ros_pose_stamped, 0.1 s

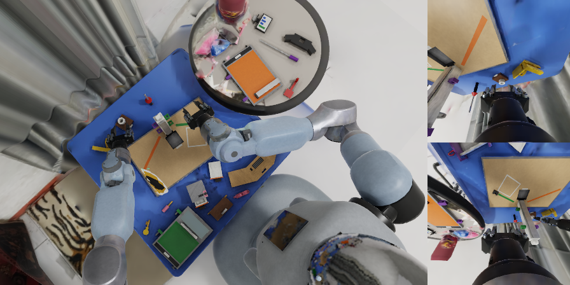R 532 -113 176, 69 -13 -71, 19 98 0, 39. L 695 101 50, 60 -38 -70, 53 85 0, 44. Camera 267 52 1304, 10 -11 -99, -73 -69 0
right_pose: {position: {x: 0.5323, y: -0.1130, z: 0.1758}, orientation: {x: 0.087, y: 0.922, z: -0.035, w: 0.376}}
right_gripper: {position: 0.0389}
left_pose: {position: {x: 0.6948, y: 0.1007, z: 0.0505}, orientation: {x: 0.253, y: 0.888, z: -0.106, w: 0.370}}
left_gripper: {position: 0.0445}

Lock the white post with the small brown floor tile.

left_pose: {position: {x: 0.7010, y: 0.0978, z: 0.0416}, orientation: {x: 0.250, y: 0.889, z: -0.106, w: 0.370}}
left_gripper: {position: 0.0448}
